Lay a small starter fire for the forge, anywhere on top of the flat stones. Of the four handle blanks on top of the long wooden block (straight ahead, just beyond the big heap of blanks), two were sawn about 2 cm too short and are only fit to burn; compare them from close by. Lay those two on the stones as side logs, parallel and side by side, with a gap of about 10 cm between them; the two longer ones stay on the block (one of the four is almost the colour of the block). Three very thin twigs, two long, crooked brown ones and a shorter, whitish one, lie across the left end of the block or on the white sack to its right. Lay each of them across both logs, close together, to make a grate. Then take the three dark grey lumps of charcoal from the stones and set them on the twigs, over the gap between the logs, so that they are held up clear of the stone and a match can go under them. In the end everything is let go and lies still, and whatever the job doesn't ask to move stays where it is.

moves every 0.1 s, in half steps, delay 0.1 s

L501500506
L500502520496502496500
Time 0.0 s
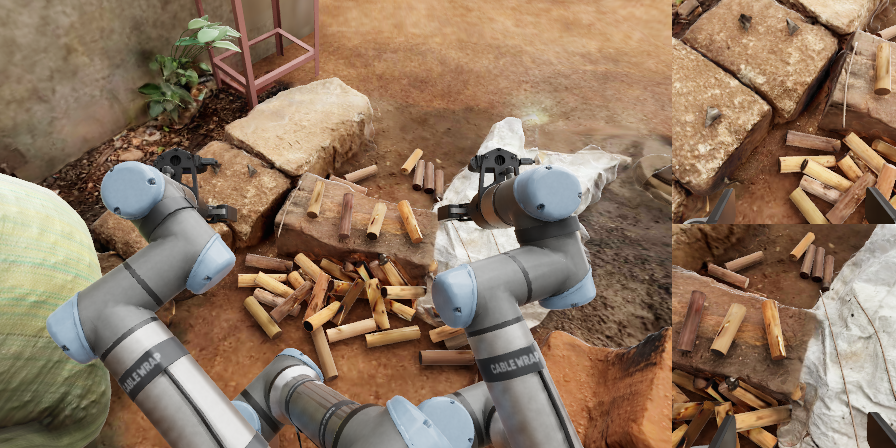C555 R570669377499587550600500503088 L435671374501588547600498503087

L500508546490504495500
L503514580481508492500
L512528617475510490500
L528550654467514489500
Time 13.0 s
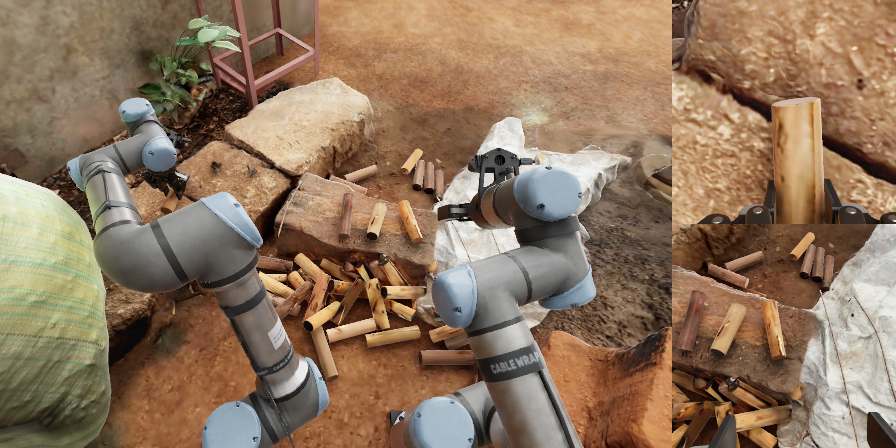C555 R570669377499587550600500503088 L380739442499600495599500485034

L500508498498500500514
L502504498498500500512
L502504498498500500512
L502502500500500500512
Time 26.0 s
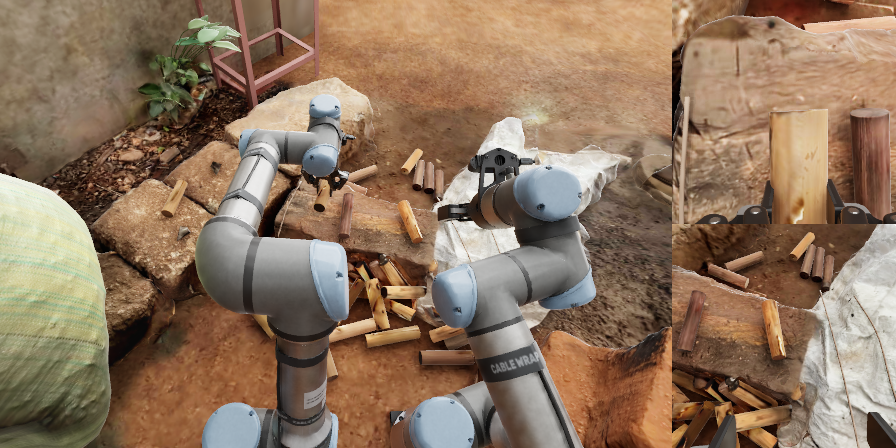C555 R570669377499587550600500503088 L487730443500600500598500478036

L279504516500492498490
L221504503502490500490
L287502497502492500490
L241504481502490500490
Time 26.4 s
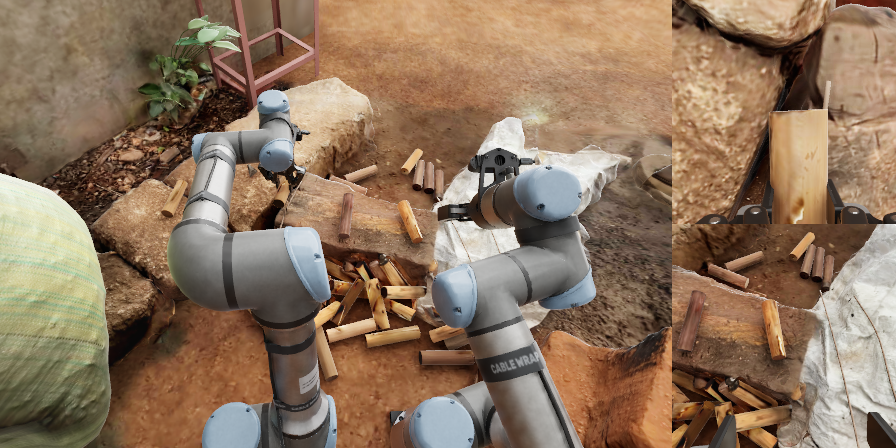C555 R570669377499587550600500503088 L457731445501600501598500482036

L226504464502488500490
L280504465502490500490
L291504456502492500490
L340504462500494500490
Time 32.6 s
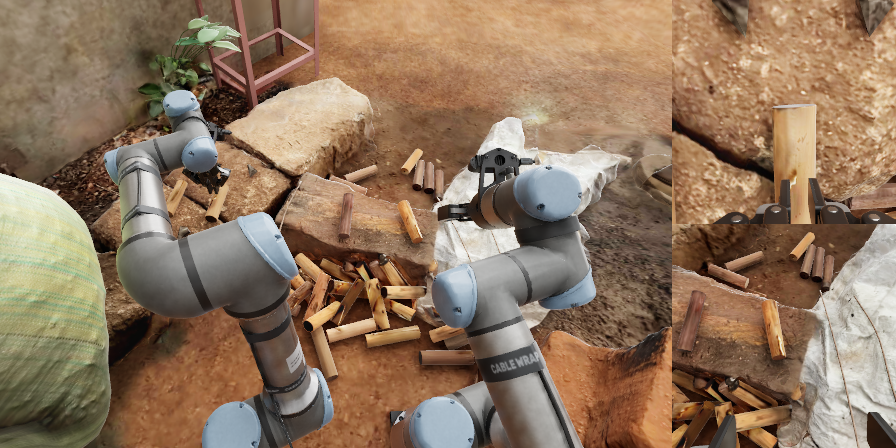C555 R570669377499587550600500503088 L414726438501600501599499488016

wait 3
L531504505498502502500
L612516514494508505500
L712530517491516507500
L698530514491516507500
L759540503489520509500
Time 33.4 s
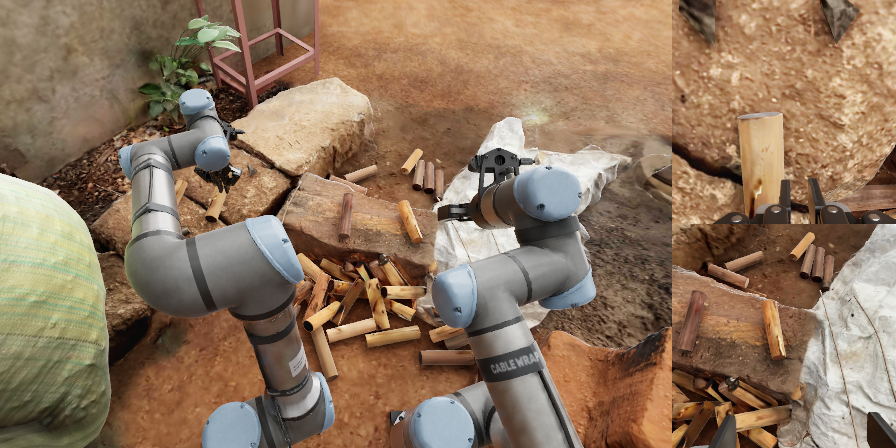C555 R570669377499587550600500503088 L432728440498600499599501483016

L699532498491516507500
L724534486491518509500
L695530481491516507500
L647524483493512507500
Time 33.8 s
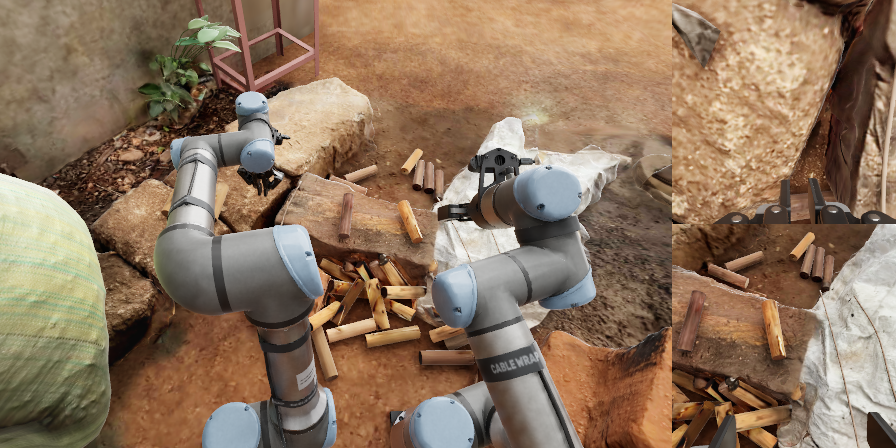C555 R570669377499587550600500503088 L455731440495600496597504477016

L597516485494508505500
L553510491
L526506496
L512504499
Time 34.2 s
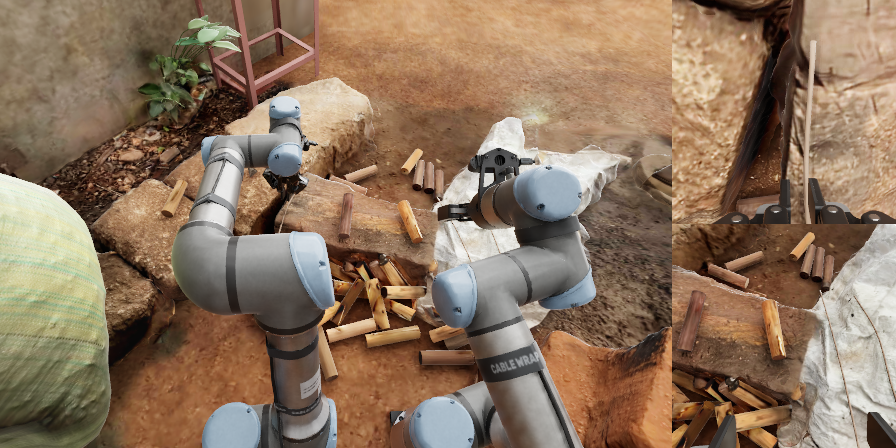C555 R570669377499587550600500503088 L467733438493600494596505473016

L504504502
hold
hold
hold
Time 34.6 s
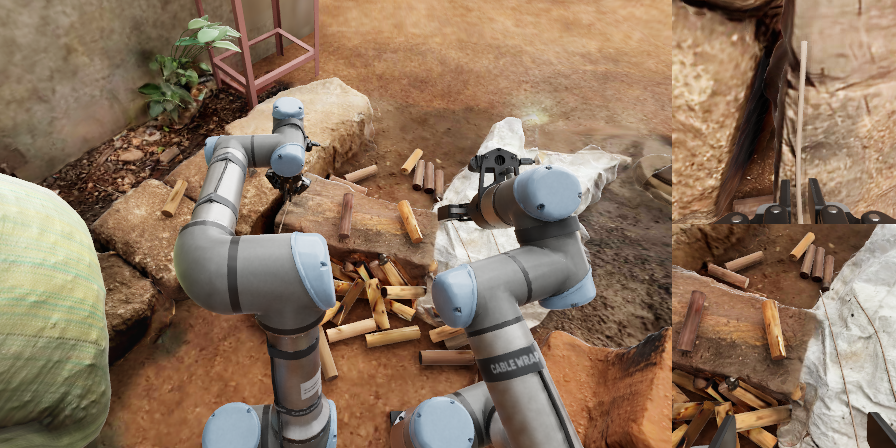C555 R570669377499587550600500503088 L468733438493600493596505473016

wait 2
L498514500
L498542500
L500556500
L500550498
L500536498
L500522498
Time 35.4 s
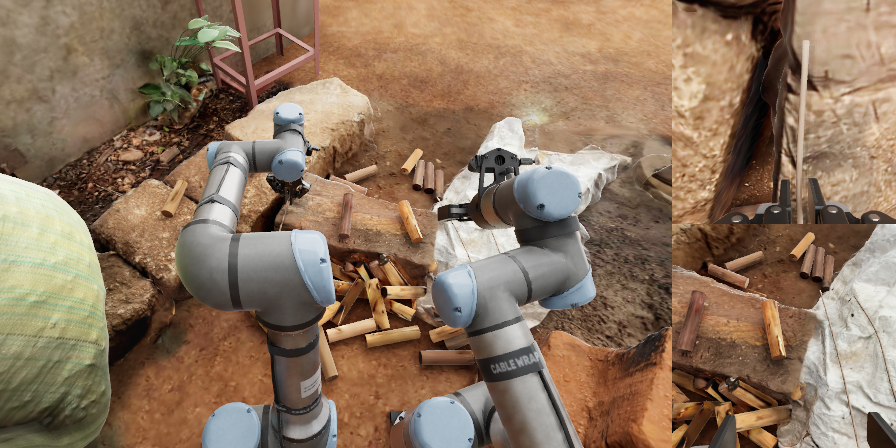C555 R570669377499587550600500503088 L468739438493600494596505473016

L500512498
L500506498
hold
hold
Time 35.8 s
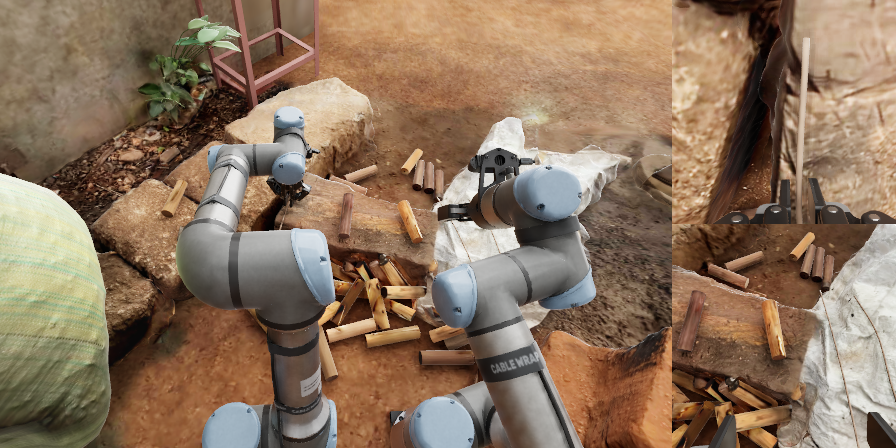C555 R570669377499587550600500503088 L468740438493600494596505473016

hold
hold
hold
L500498500500500500484
L500498500500500500484
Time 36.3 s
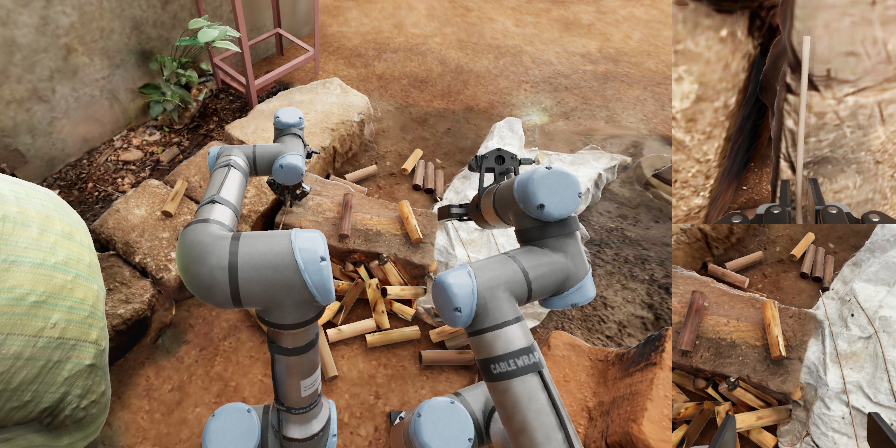C555 R570669377499587550600500503088 L468741438493600493596505473016

L500498500500500500484
hold
L500498502502500500495
L500498502502500500495
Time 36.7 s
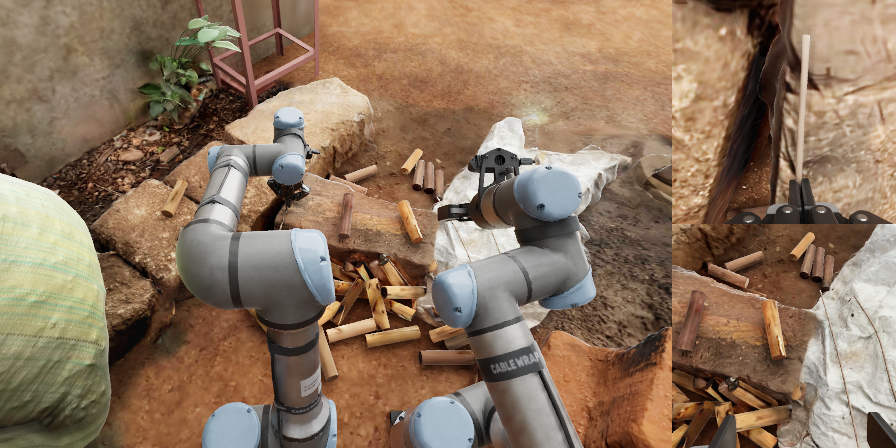C555 R570669377499587550600500503088 L468740438493600493596505473004

L500498502502500500495
hold
hold
hold
hold
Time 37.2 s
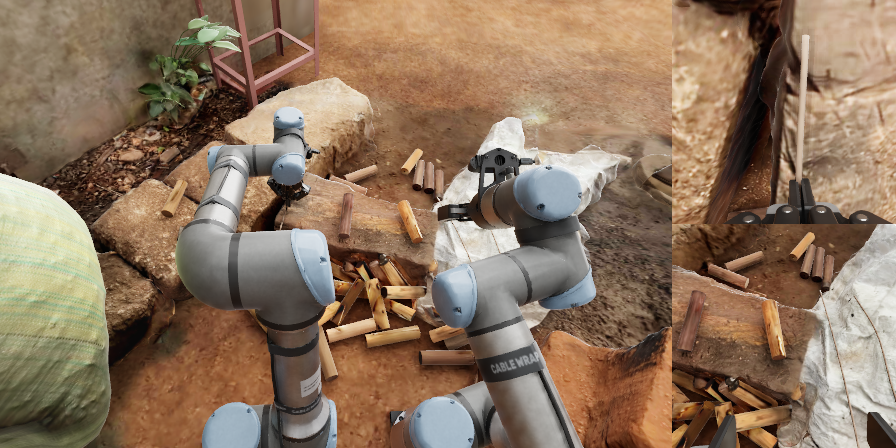C555 R570669377499587550600500503088 L468740438493600494596505473004

L500488500
L500476500
L500472500
L500464502
L500458502
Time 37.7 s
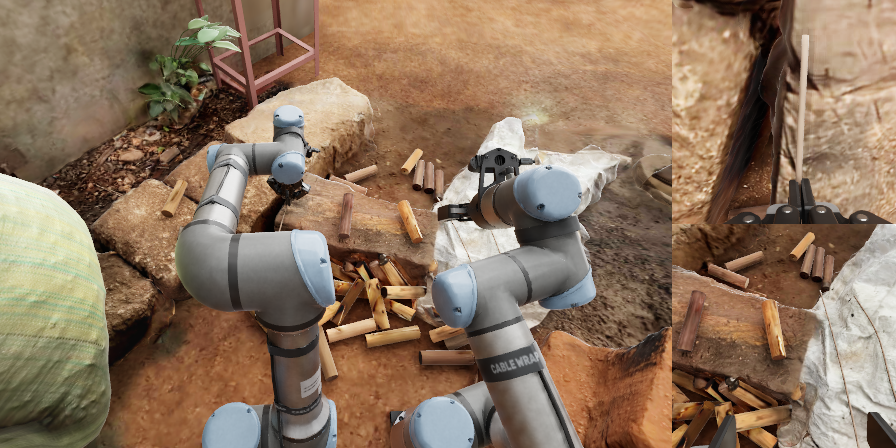C555 R570669377499587550600500503088 L468737438493600494596505473004

L500458500
L500468500
L500478500
L500488500
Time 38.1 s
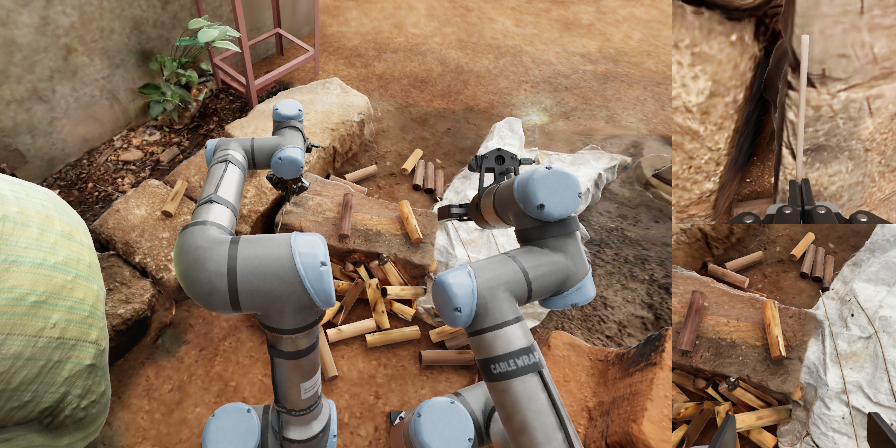C555 R570669377499587550600500503088 L468734438493600494596505473004

L500492502
L500496502
hold
hold
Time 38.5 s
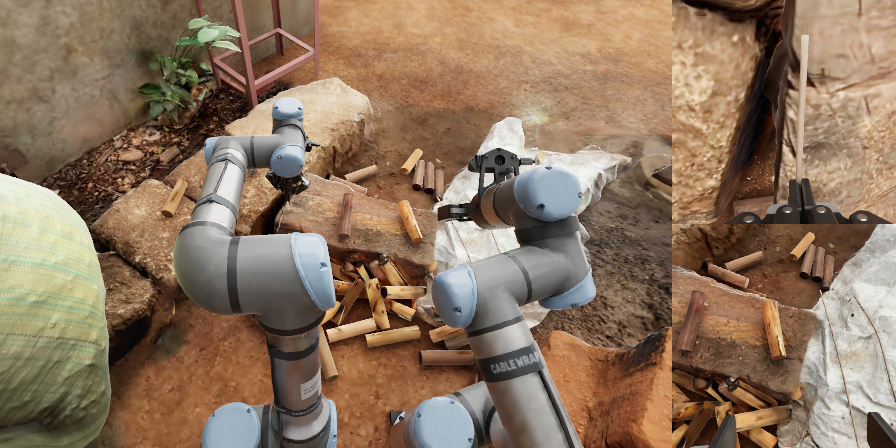C555 R570669377499587550600500503088 L468733438493600494596505473004

L498498500
L494498503498504500495
L486498503498510498495
L476496506498516496495
L465498509498522496495
L455498510497528494495
L445496513497536494495
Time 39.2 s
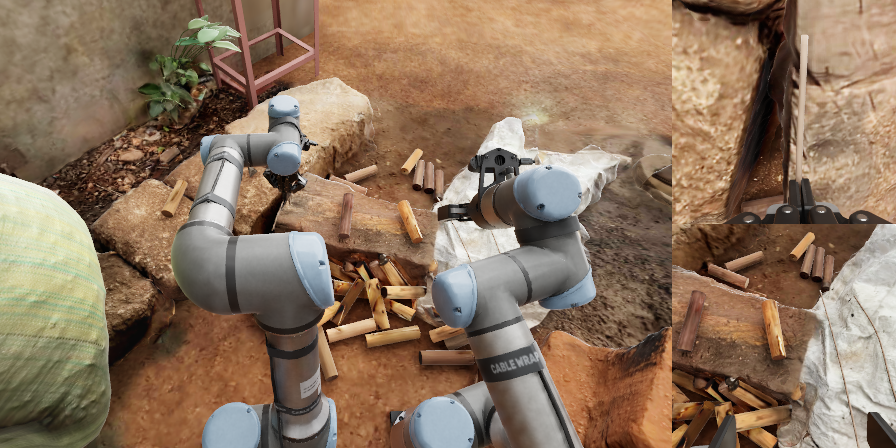C555 R570669377499587550600500503088 L465732439494600494594504466004

L435496514497542492495
L427494515497546492495
L419494515497552492495
L413492514497556490495
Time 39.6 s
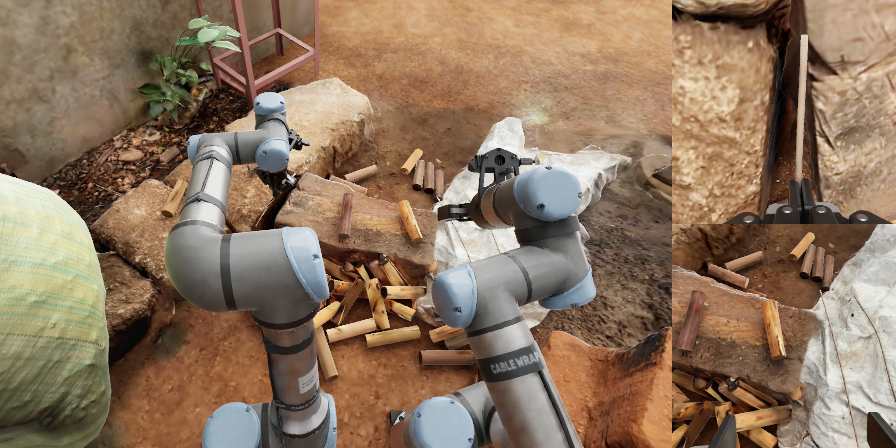C555 R570669377499587550600500503088 L457731440496600494587501450004

L407492512497558490495
L401492511499562490495
L396492509499564490495
L392490508501566488495
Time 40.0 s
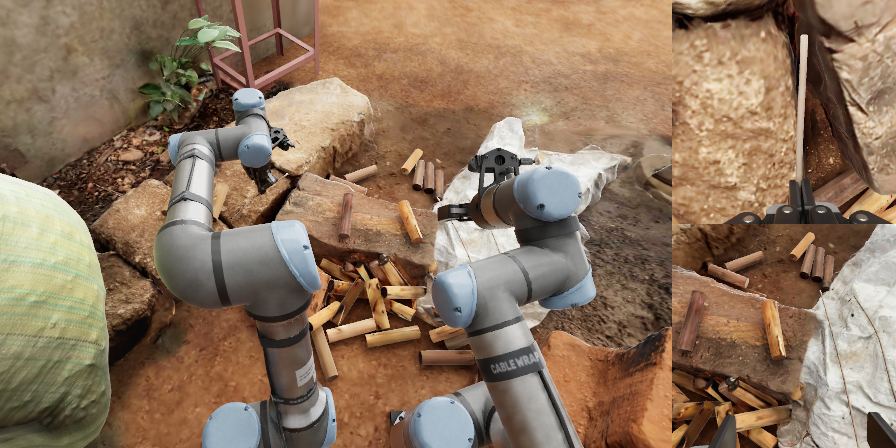C555 R570669377499587550600500503088 L445730442498600494572497430004

L390490506501568488495
L390490504503568488495
L390490502503568490495
L390490500503566490495
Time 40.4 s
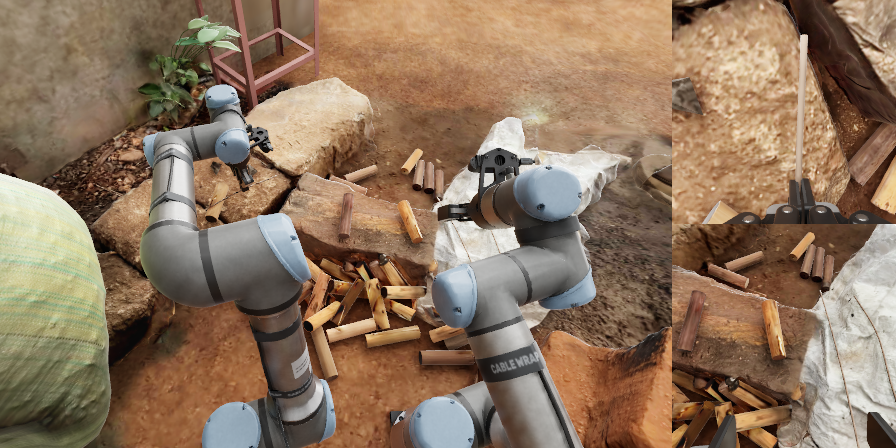C555 R570669377499587550600500503088 L432728442502600495549495413004

L391490498505564491495
L395490495505564491495
L399492495505560491495
L405492492505558491495
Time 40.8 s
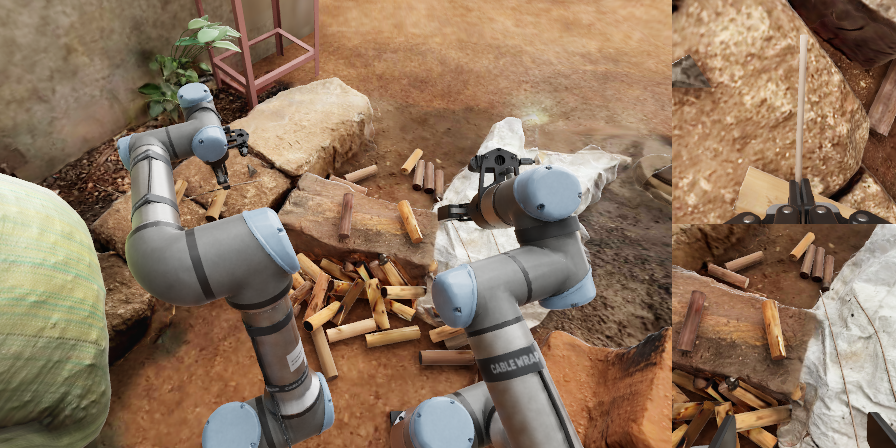C555 R570669377499587550600500503088 L419727442504600496524495403004

L411492492505554493495
L417494491505550493495
L425494491506544495495
L435496492504540496495
